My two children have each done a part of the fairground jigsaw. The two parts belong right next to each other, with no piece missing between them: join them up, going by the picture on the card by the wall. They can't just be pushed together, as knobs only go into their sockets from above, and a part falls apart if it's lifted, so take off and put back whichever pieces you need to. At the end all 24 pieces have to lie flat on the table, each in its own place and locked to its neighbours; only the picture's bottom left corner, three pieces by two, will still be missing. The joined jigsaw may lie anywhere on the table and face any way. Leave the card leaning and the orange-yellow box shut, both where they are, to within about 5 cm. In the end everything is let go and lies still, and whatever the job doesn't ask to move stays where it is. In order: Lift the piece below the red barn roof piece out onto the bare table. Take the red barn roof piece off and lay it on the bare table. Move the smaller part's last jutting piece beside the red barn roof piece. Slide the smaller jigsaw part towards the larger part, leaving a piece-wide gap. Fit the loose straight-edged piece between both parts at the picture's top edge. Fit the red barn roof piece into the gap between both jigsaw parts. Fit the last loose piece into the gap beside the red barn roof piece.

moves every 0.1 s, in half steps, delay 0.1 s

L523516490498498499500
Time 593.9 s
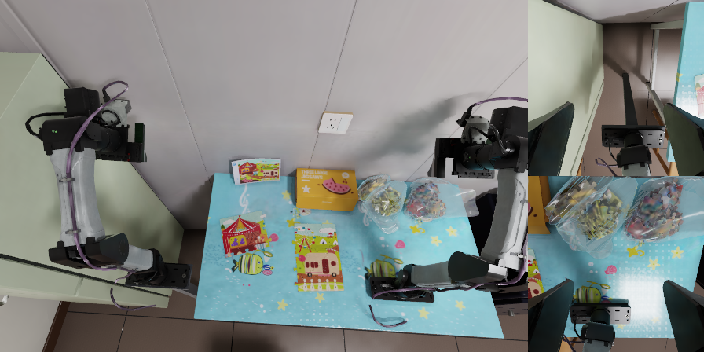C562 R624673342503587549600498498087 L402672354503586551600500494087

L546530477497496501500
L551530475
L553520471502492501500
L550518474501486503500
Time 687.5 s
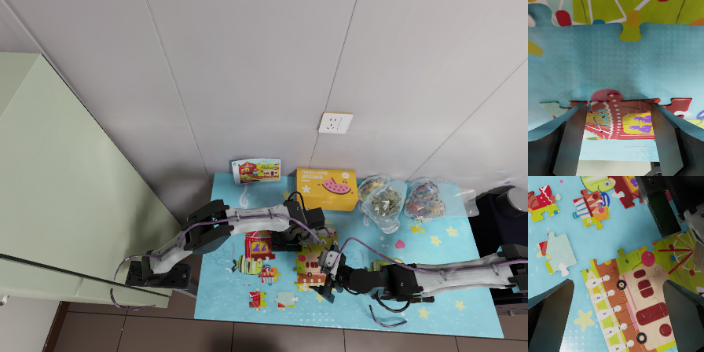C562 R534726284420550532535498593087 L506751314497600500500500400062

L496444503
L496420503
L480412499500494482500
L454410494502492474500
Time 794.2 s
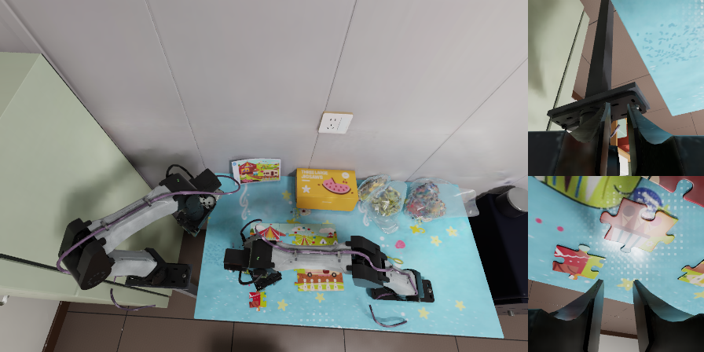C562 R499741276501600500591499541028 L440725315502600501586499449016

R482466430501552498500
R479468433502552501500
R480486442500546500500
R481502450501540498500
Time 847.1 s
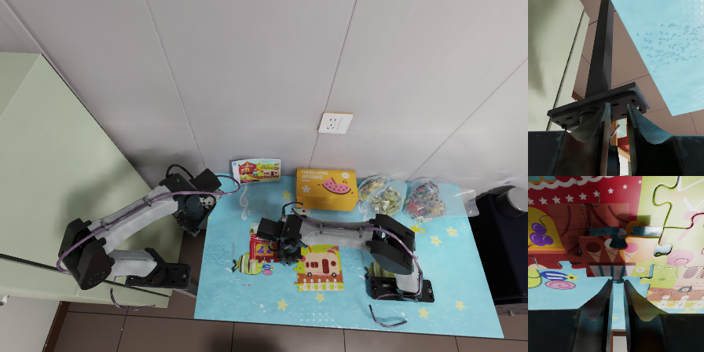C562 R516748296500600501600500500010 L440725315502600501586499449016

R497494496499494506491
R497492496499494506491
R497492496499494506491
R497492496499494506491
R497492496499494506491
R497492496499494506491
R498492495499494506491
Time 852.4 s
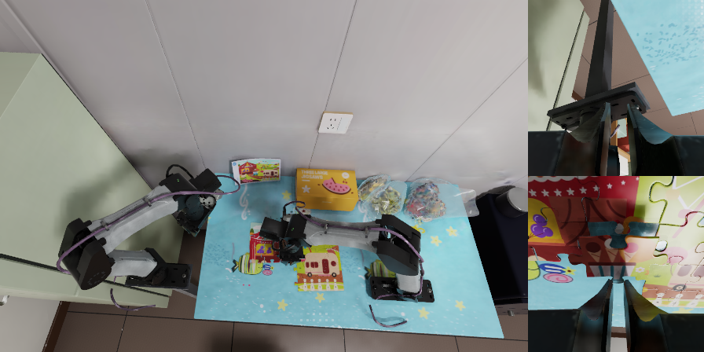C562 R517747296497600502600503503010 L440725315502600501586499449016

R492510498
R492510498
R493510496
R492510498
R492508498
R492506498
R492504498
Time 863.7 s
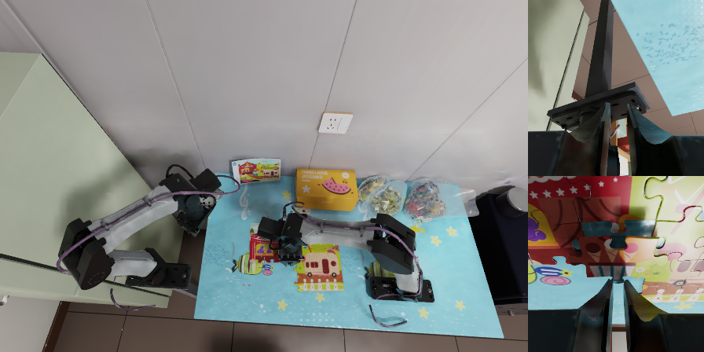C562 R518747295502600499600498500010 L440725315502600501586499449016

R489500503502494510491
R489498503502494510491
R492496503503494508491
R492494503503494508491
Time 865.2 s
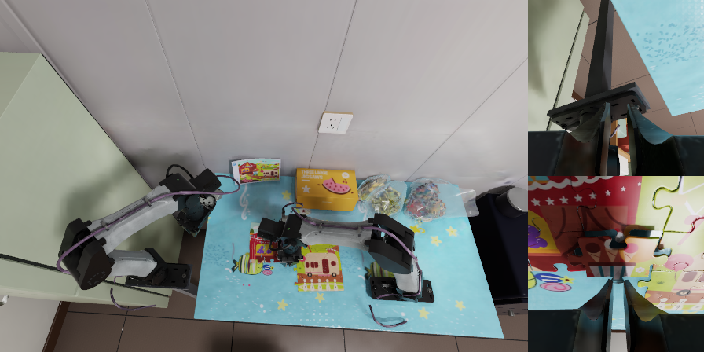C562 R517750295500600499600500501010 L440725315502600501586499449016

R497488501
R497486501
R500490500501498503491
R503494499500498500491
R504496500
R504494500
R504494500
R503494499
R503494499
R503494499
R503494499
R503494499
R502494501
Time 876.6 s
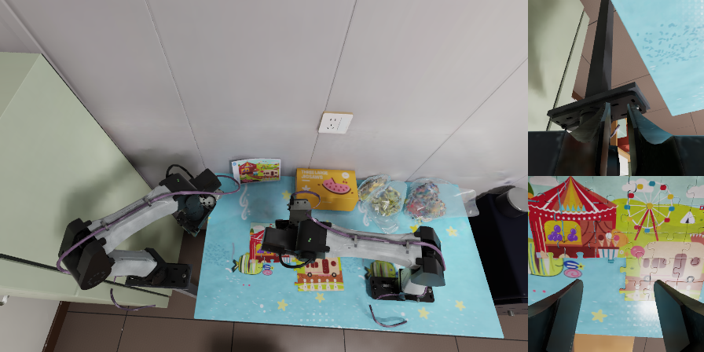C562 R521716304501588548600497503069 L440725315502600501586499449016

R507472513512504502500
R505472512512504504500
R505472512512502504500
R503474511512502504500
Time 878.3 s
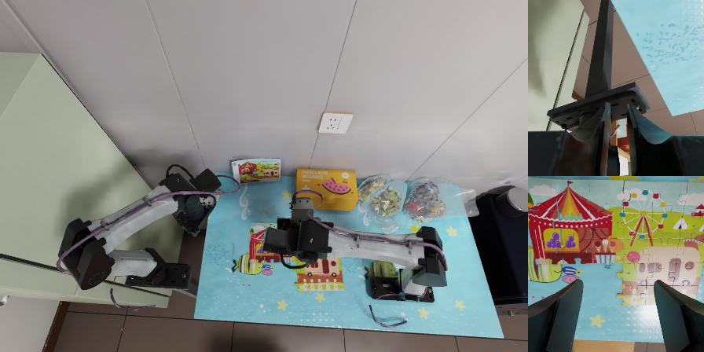C562 R522715305502586551600497502069 L440725315502600501586499449016

R500486504
R500488504
R500488504
R500488504
R500488504
R500488504
R500488504
R500490504
R501490503
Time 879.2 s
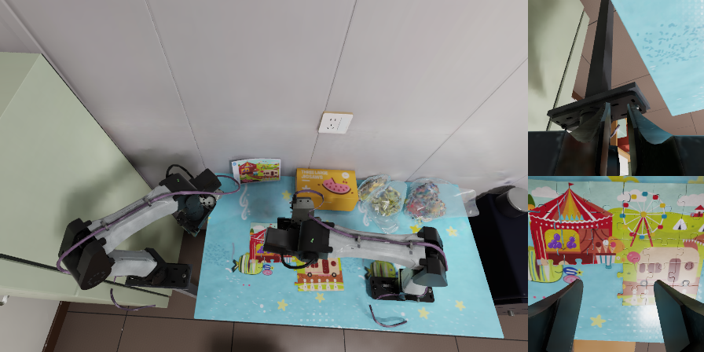C562 R522714305502586552600497501069 L440725315502600501586499449016

R502494501
R502494501
R502494501
R502494501
R502494501
R502494501
R502496501
R502496501
R500496500
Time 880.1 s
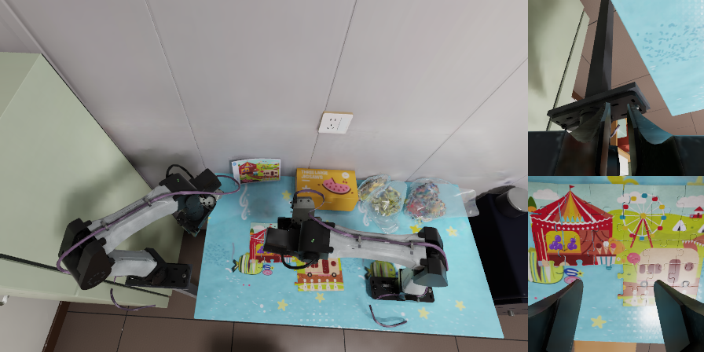C562 R522713305501585553600498501069 L440725315502600501586499449016

hold
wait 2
R521496507494492499500 L529508501500492500500
R545496512488486496500 L557516503500482500500
R553498512485482494500 L567520506500478500500
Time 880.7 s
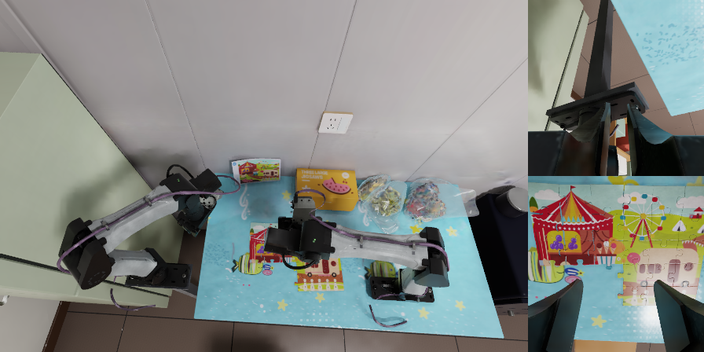C562 R523712305501585553600498502069 L441726314501600500587499451016

R555506515479480493500 L584522512504472497495
R550516513476476494500 L594520515507468495495
R550522508474472493500 L598522515507466495500
R548520507473470495500 L601526514505464494500
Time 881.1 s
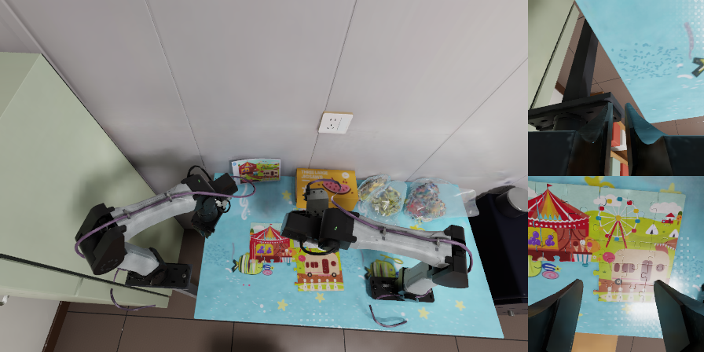C562 R534709309501588547599495509069 L452730314498600498592501460012

R545514508472468497500 L601528514505462494500
R547516509471468496500 L604530514505464494500
R552516509471466496500 L604532512505464494500
R557516507469464495500 L604534512505464494500
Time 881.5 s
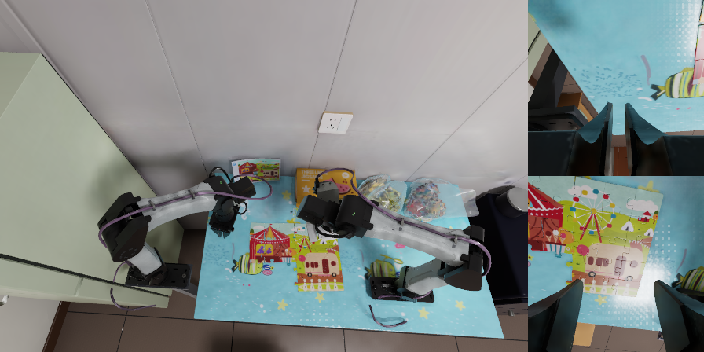C562 R544709312500593537598493519069 L465735315498600499597502474012

R555516504471464496500 L595532509505466494500
R563514506466462496500 L581538509504470493500
R573516502463460492500 L567544506503474495500
R561518496467464494500 L551538506503482495500
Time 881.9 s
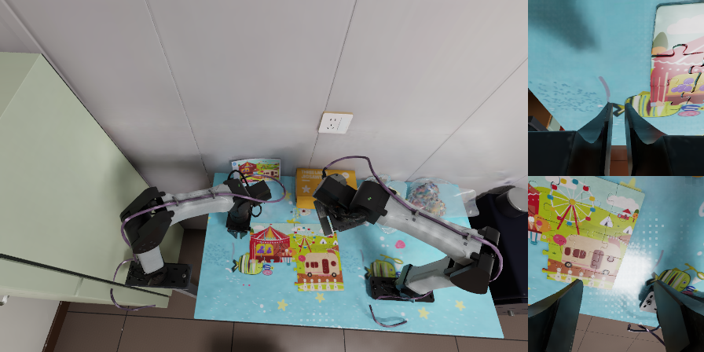C562 R553708316498596528595494531069 L477740316499600500599501488012

R559516490467464494500 L538530504503488495500
R553516489469464495500 L529520504504494493500
R554514492469468495500 L523518503503496495500
R540514489474474498500 L516518499
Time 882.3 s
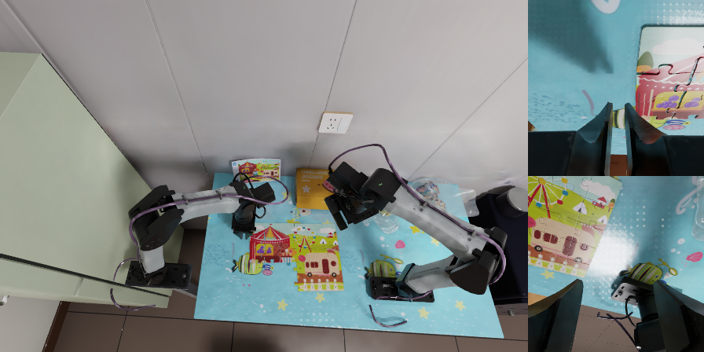C562 R563708319499598518590493543069 L480744317500600501600500494012

R530512486476476499500 L511520497
R524512488478480500500 L509518496
R525512491479482501500 L507518495
R522512493479486501500 L505518494
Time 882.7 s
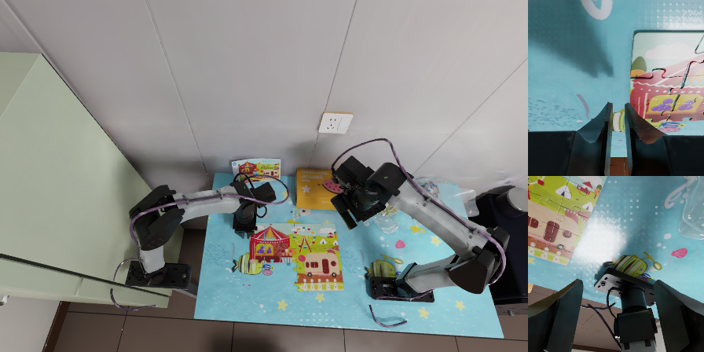C562 R569708319501599511586493551069 L481745318501600502600499495012

R517512493480486503500 L505518494
R515512492480488503500 L504518493
R513512493480488503500 L504520493
R510512494481488501500 L504520493
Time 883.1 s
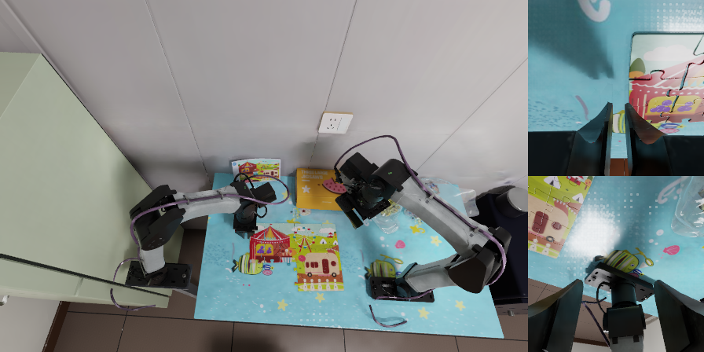C562 R573708320502600508584494555069 L482745318502600502600499495012

R504512493483490502500 L502520492
R499512493485492503500 L502518492
R494512495487496504500 L500516491
R494512495487496504500 L500516491
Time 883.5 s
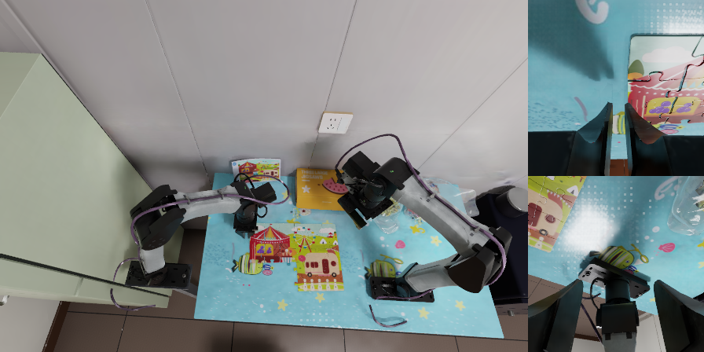C562 R575708319503600506582494557069 L482745318502600502600498495012

R493512496488498505500 L500516491
R493512496488498505500 L500518491
R491512495488498505500 L500516491
R491512495488498505500 L499514493
R491512495488498505500 L501512494
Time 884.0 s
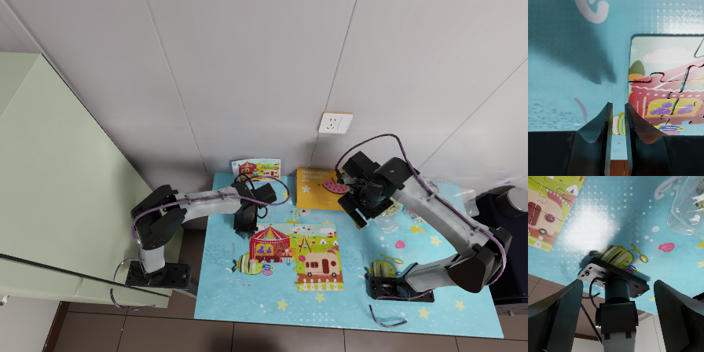C562 R575708319503600506582494558069 L482746318501600502600499495012

R491512495488498505500 L501512494
R491512495488498505500 L501512494
R493512496489498503500 L501512494
R495510497490498502500 L501512494
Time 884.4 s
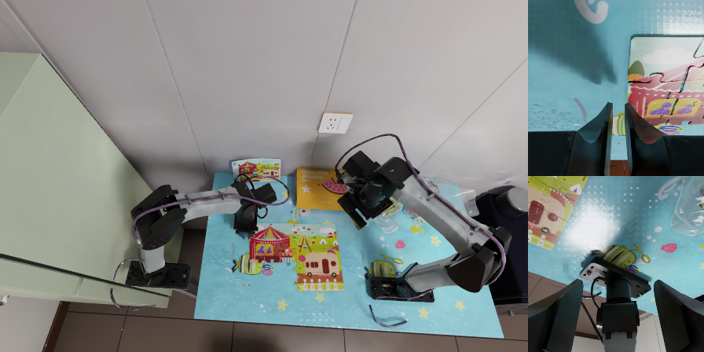C562 R574708319501600503581497558069 L482746318501600502600499495012

R496508498495498502500 L500508496
R498504499 L499504497
hold
hold
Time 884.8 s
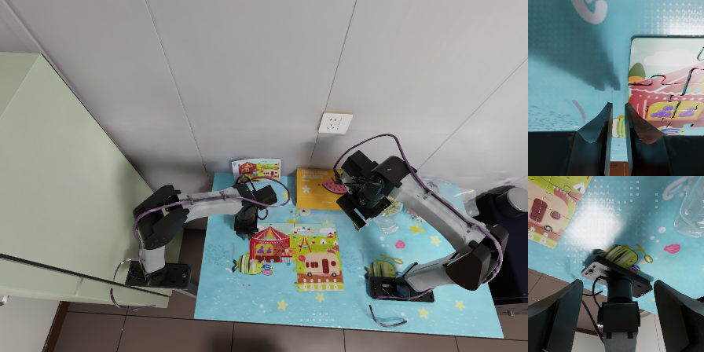C562 R574709319500600501581499559069 L482747317501600501600500495012

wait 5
L498504499
L497510496501504498500
L497510496
L501508498
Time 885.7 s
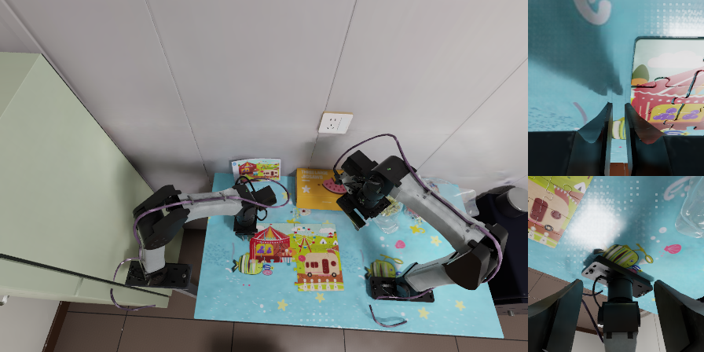C562 R574709319500600500581500559069 L481749316500600501600500495012

L504504500
L504502502
hold
hold
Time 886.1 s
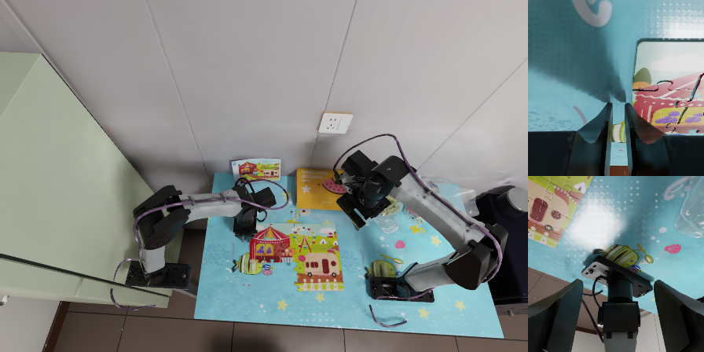C562 R574709319500600500581500559069 L481750316501600501600499495012

hold
L498508499499502502500
L493514496496500507500
L493516496496500507500
L491518495496500507500
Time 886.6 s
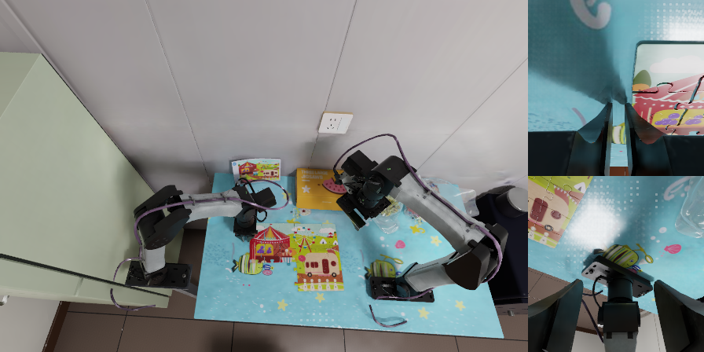C562 R574709319500600500581500559069 L481751316500600501600500495012

L491518495496500507500
L491518495496500507500
L491518495496500507500
L495508497498500504500
L498500499499500502500
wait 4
L498498499
L500496500
L500498500500500500509
L500498500500500500509
L500498500500500500506
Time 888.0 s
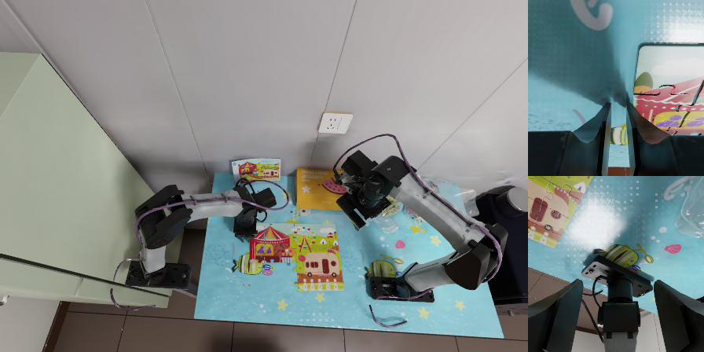C562 R574709319500600500581500559069 L481751316500600501600500495020

hold
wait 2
L500498500500500500506
L500498500500500500506
hold
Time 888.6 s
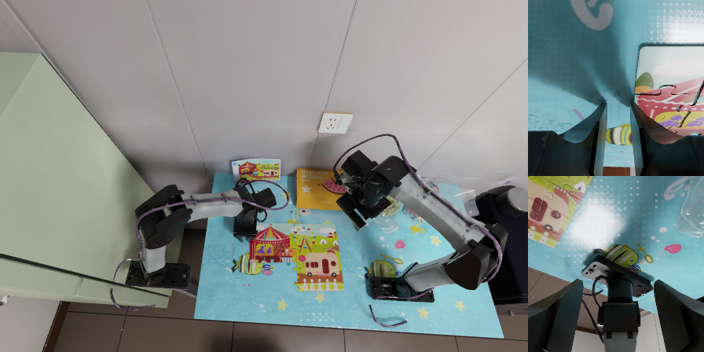C562 R574709319500600500581500559069 L481751316500600501600500495024

hold
hold
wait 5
R478520495500512500481
R455538492500524500481
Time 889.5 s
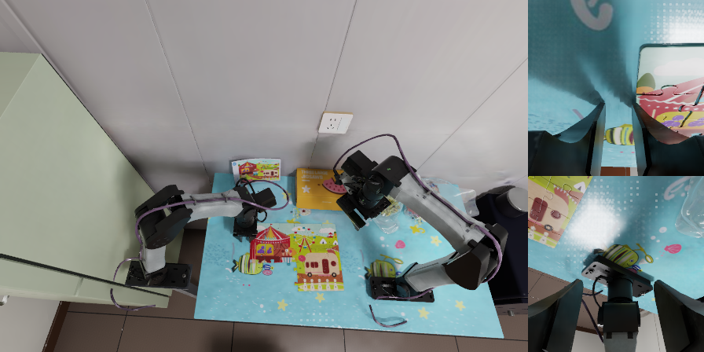C562 R574709319500600500581500559066 L481751316500600501600500495025

R448542491500528500488
R434546493504534502479
R429548494505540503480
R427550493505540503489
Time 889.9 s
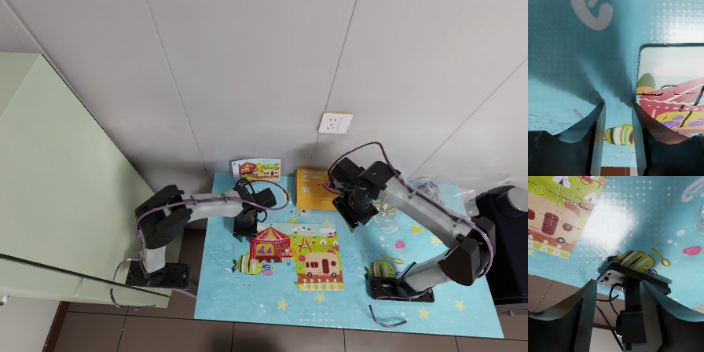C562 R568716317502600498587499549036 L481751316500600501600500495025

R429550494505538503490
R432546496506538505490
R434544497506536505485
R434544497506536505490
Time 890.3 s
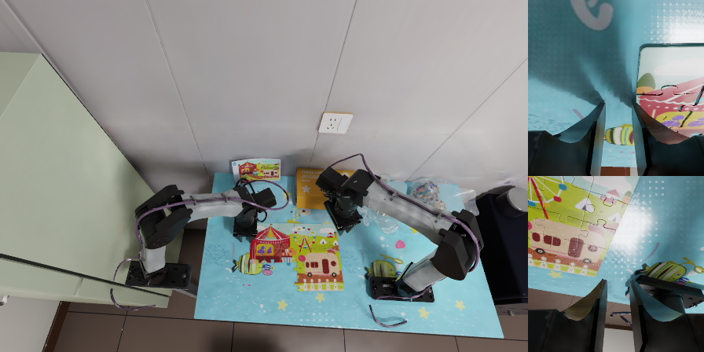C562 R558725315503600498595498532018 L481751316500600501600500495025

R429552494504538505494
R423558491504540505500
R426558491504540505500
R438556493504532505500
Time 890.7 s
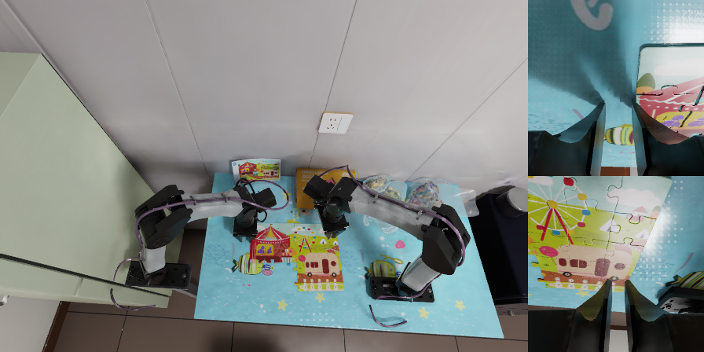C562 R550733314503600498598497519012 L481751316500600501600500495025

R452550497504526505500
R462542498504520505500
R469536499504516505500
R471530499504512505500
